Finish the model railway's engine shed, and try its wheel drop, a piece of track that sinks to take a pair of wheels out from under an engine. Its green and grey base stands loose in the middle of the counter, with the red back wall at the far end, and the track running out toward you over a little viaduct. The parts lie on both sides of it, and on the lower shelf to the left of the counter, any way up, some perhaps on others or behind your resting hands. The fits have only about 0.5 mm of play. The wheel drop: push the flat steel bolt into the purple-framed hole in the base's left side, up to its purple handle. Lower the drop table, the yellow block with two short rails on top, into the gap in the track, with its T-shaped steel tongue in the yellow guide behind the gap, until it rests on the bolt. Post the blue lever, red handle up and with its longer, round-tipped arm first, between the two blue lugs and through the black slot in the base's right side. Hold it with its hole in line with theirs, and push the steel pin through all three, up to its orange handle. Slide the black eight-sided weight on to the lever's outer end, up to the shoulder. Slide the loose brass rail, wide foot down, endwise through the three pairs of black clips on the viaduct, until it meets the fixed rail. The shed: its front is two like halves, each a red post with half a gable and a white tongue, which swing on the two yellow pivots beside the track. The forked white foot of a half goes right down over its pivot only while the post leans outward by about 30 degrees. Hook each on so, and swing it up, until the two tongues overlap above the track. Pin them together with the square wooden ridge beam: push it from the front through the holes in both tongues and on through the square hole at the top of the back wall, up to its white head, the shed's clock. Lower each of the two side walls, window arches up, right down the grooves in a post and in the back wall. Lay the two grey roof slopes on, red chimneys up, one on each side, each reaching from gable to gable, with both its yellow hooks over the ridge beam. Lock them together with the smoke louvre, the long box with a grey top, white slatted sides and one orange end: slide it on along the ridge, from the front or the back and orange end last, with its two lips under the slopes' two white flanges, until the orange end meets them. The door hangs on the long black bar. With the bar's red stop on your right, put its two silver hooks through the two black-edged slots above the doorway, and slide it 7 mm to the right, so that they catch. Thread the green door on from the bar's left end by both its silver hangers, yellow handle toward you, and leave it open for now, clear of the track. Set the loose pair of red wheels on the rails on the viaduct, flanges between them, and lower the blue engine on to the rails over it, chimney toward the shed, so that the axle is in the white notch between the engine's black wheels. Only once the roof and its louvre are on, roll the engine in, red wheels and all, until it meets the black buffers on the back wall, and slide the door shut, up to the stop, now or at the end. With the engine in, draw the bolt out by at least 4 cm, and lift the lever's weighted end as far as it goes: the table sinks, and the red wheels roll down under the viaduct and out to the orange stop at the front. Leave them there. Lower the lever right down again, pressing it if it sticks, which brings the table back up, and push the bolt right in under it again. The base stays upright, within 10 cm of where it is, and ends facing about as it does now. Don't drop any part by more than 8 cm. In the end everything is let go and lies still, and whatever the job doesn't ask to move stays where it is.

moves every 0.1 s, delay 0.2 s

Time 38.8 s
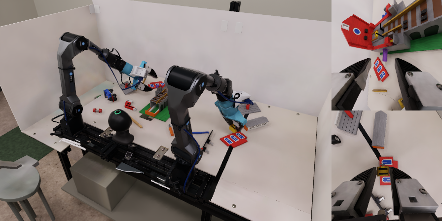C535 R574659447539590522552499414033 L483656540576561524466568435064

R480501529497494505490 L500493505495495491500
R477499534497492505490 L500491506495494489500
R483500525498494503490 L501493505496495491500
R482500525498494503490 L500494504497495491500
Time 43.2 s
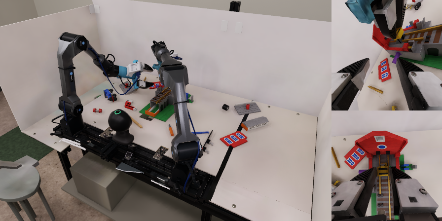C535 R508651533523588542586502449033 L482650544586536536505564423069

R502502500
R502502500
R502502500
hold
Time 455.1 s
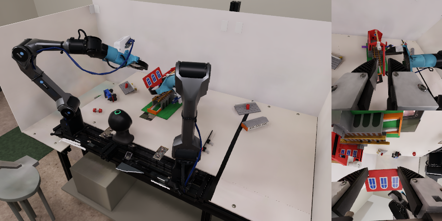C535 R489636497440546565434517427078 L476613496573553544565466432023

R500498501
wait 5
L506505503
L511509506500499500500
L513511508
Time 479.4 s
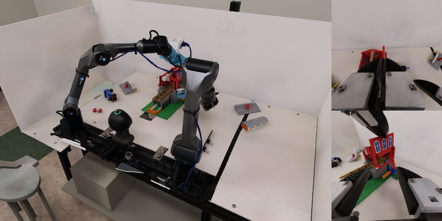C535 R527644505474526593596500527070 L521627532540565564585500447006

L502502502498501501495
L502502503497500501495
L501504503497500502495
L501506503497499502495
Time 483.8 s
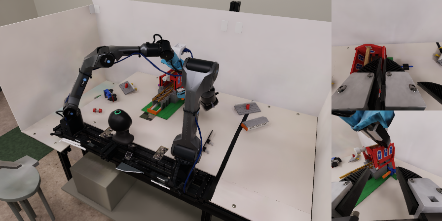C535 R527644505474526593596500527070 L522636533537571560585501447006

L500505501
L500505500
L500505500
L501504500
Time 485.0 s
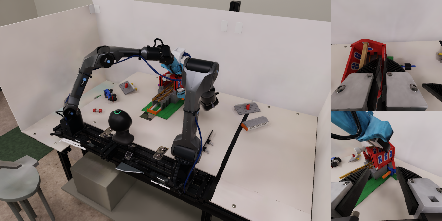C535 R527644505474526593596500527070 L522641533538570560585500447012

L498502500
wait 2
L494492492
L489483484
L482470481
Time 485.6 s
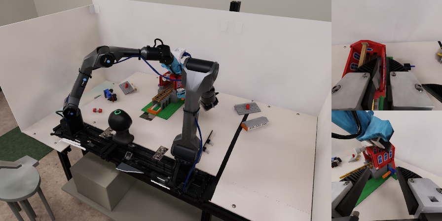C535 R527644505474526593596500527070 L523641533539570560584500446017

L477457479
L471458491500500498500
L466466502500501497500
L462476510500502497500
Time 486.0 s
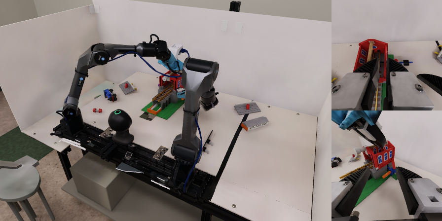C535 R527644505474526593596500527070 L518635529537570561585500447017

L474484510
L475490510501501498500
L472494510
L466497512502502499500
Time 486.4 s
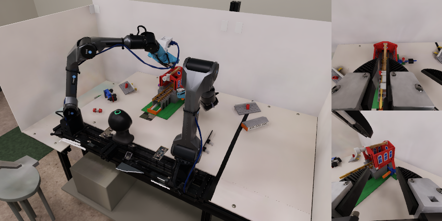C535 R527644505474526593596500527070 L505627532538570560585499448017

L475495510502501499500
L475498510
L472503509502500500500
L467507510502500501500
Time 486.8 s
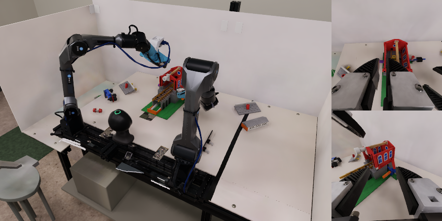C535 R527644505474526593596500527070 L495628535537570561585500448017

L475503509
L475504509502500501500
L473507510502499501500
L468511510502499502500
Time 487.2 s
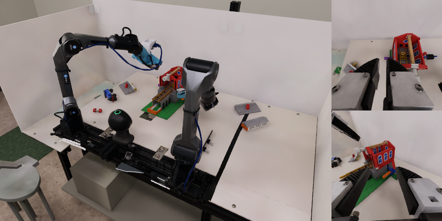C535 R527644505474526593596500527070 L485632538534571561586502449017

L476506508
L476507507501499502500
L473508507501498502500
L469513508500497503500
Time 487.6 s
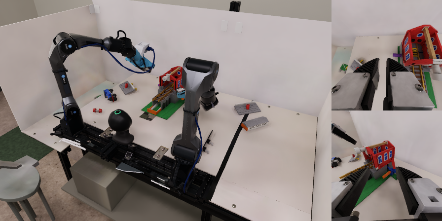C535 R527644505474526593596500527070 L474638541530572562588505452017

L476509507500498502500
L476509506500498502500
L472510506500497503500
L468513505499496503500
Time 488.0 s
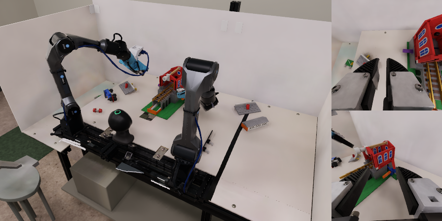C535 R527644505474526593596500527070 L465643543524575562589508455017

L475509505500497503500
L475510504499497503500
L474510503499497502500
L474510502499497502500
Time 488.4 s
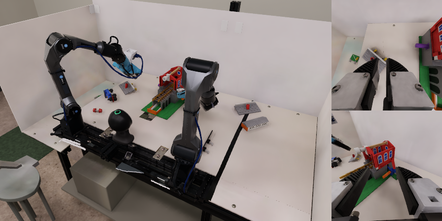C535 R527644505474526593596500527070 L453649545517577561591511460017

L476509502499496502500
L486504502
L492504505
L496505507501500500500
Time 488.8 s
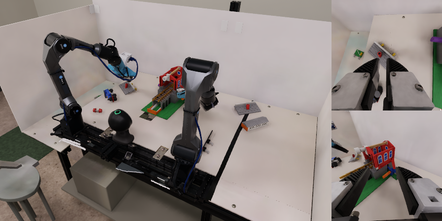C535 R527644505474526593596500527070 L444654545510580559592514465017

L498505507
L498506506500499500500
L498508505
L498509505
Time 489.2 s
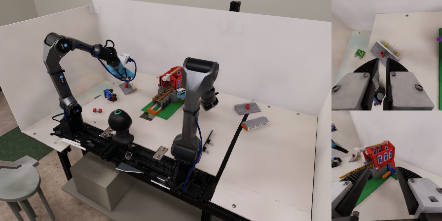C535 R527644505474526593596500527070 L442655547510579560593515465017

L498508505
L499508505500500500500
L500506504
L501504502
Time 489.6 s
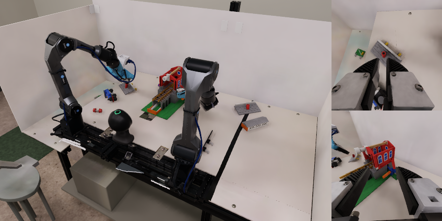C535 R527644505474526593596500527070 L441658548509580560593515466017

L501502501
hold
hold
hold
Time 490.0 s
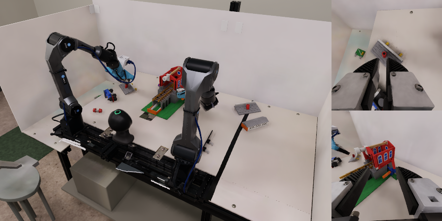C535 R527644505474526593596500527070 L440659548509580560593515466017

hold
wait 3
L501506505
L502511509
L502513511
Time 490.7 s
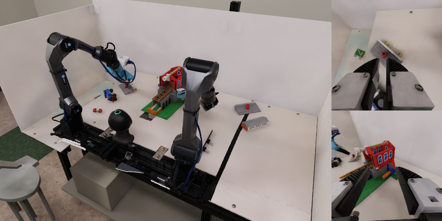C535 R527644505474526593596500527070 L441659549509580560593515466017

L502511511
L502507509
L503505508
L503504508
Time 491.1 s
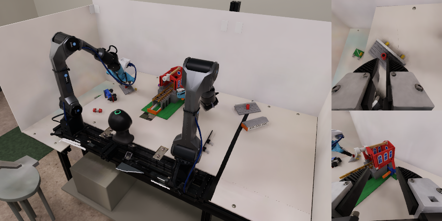C535 R527644505474526593596500527070 L441664551508580559593515466017

L503503508
L503503509
L504501508
L504499507
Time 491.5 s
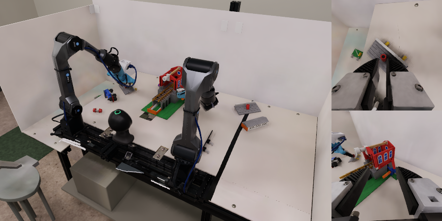C535 R527644505474526593596500527070 L441667553508580559593515466017

L503497505
L503495504
L502495504
L502495504
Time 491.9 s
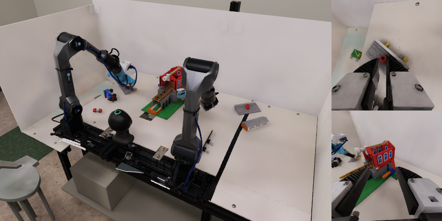C535 R527644505474526593596500527070 L441669554508580559593515466017

L502495503
L502496502
L501498501
hold
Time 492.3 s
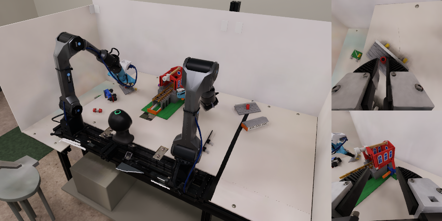C535 R527644505474526593596500527070 L441668555509580559593515466017

hold
hold
L500500500500499500482
L500500500500499500482
L500500500500499500487
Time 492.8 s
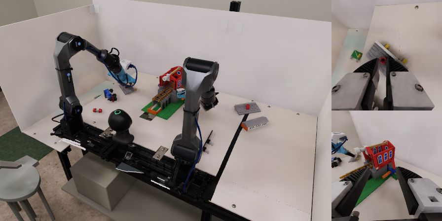C535 R527644505474526593596500527070 L441668555509580560593515466017

L499500500500499500487
L499500500500499500487
hold
hold
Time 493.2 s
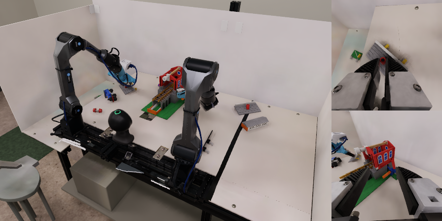C535 R527644505474526593596500527070 L441668555509580560593515467014

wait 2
L500495500
L500489500
L500480499
L500473499
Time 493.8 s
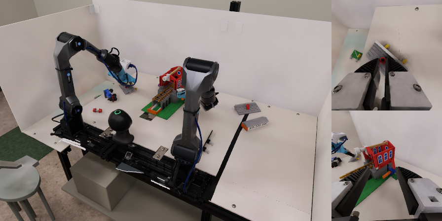C535 R527644505474526593596500527070 L441667555509580560593514467014

L500478499
L501487498
L501494498
L501496499
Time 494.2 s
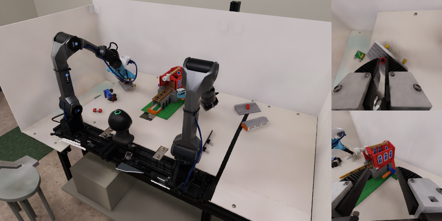C535 R527644505474526593596500527070 L441661555507580559593516467014

L501495499
L501495499
L501496499
L501498500
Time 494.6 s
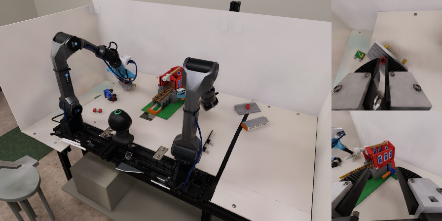C535 R527644505474526593596500527070 L441661555507580559593515468014

hold
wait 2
L520486504499508502490
L540473508497517503490
L554463507496523502490
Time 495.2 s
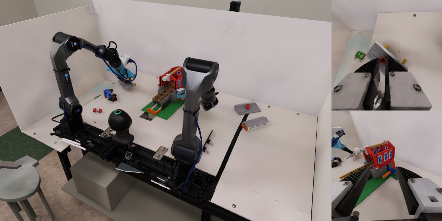C535 R527644505474526593596500527070 L441660555508580560593515467014

L557464503495526500490
L554467498496525498490
L552468495497525497490
L550470492498525495490
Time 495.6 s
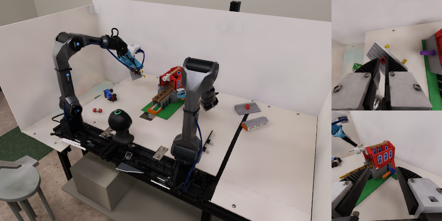C535 R527644505474526593596500527070 L458645558523581554583513445014

L550470489498525494490
L550473485498525494490
L549474483499525493490
L545479481499522494490
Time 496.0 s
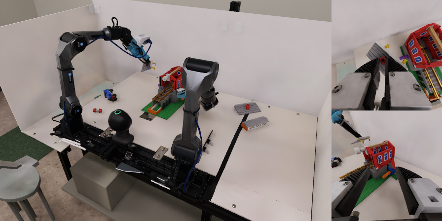C535 R527644505474526593596500527070 L475632557542579544565508424014

L541483480499520494490
L533488482499517496490
L529491482499515496490
L526494483499514496490
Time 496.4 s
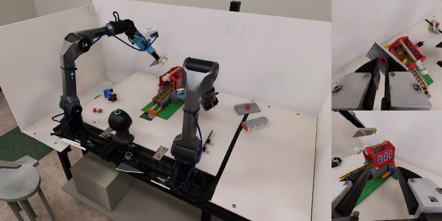C535 R527644505474526593596500527070 L488624551557575533546504412014

L524496485499512497490
L521498487499511497490
L515500491499507498490
L510507495499504499490
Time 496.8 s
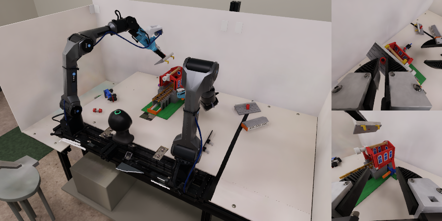C535 R527644505474526593596500527070 L498619545566572522530502405014

L507513497499503500490
L506516499
L505518500
L506518501499501499490
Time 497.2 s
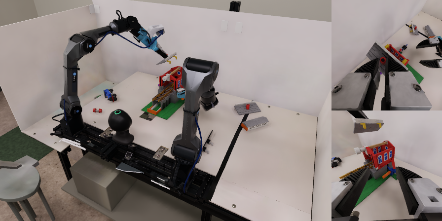C535 R527644505474526593596500527070 L500618543568571519525502403014

L506517502
L506516502
L504512503
L503510503
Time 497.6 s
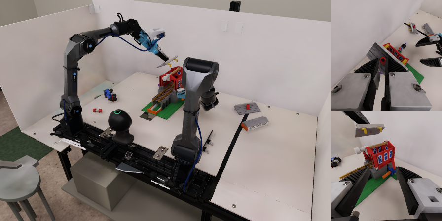C535 R527644505474526593596500527070 L501621541569571516522501402014

L503509503
L503508503
L503508503
L503508503
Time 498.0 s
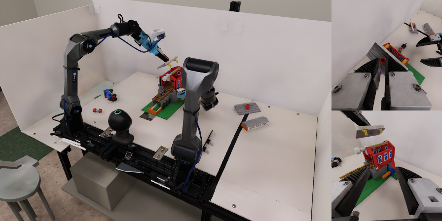C535 R527644505474526593596500527070 L502623542569570516522501402014

L502507502
L501505502
L500502501
hold
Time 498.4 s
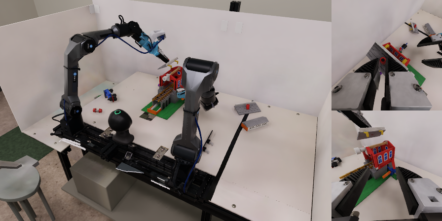C535 R527644505474526593596500527070 L502624542569571516523500403014

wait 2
L499504500
L498509500
L498511500
L498511500
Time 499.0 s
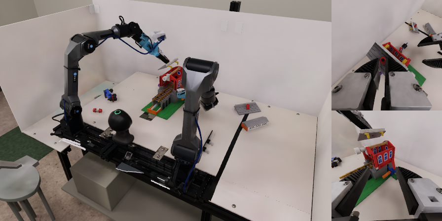C535 R527644505474526593596500527070 L502626542569571516523500403014

L500508500500501499490
L501506499
L501504500
L501505501
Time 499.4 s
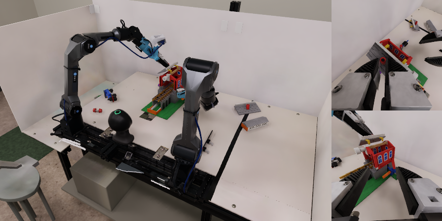C535 R527644505474526593596500527070 L502630541569571515522500402014

L500506501
L500507501
L500506501
L499505502
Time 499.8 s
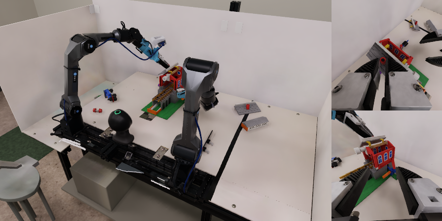C535 R527644505474526593596500527070 L503632541569570515522500402014

L498504502
L498503502
L498503502
L498503502
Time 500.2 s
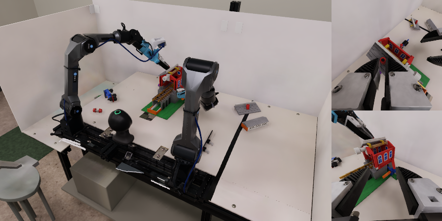C535 R527644505474526593596500527070 L503633541570570515521500402014

L498503502
L498502503
L498501502
L498502502
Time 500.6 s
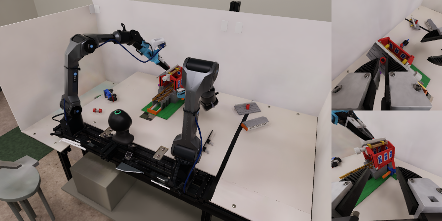C535 R527644505474526593596500527070 L503634541570570515521500402014

L498502501
L499501501
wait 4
R514507502497506500460 L500500499500500501514
R528514505494511499460 L500500499500500501514
R530515505494512498466 L499500500500500501510
R536519504492514497485 L492492499
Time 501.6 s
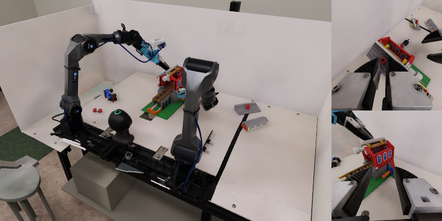C535 R527644505475526593597500526056 L503634541570570515522500402016

R540521503491516497495 L485484496
R535519502492513497500 L485482495
R537519501491514497500 L481472494
R540519500490515497500 L479465493
